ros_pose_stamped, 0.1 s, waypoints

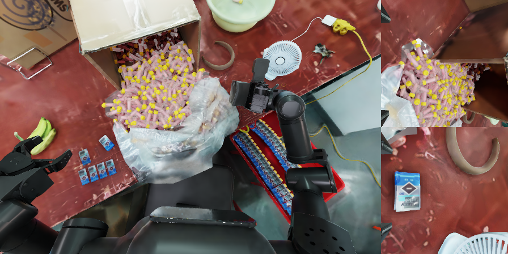R 528 -235 67, 54 -5 -84, -10 -99 -1, 84. L 254 433 238, 75 -33 -57, -37 -93 4, 105. Camera 203 6 752, 20 0 -98, 2 -100 0
right_pose: {position: {x: 0.5276, y: -0.2346, z: 0.0665}, orientation: {x: 0.957, y: -0.051, z: 0.285, w: 0.012}}
right_gripper: {position: 0.0844}
left_pose: {position: {x: 0.2539, y: 0.4333, z: 0.2375}, orientation: {x: 0.871, y: -0.159, z: 0.452, w: 0.105}}
left_gripper: {position: 0.1046}

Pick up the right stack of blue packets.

right_pose: {position: {x: 0.5280, y: -0.2378, z: 0.0656}, orientation: {x: 0.956, y: -0.052, z: 0.288, w: 0.014}}
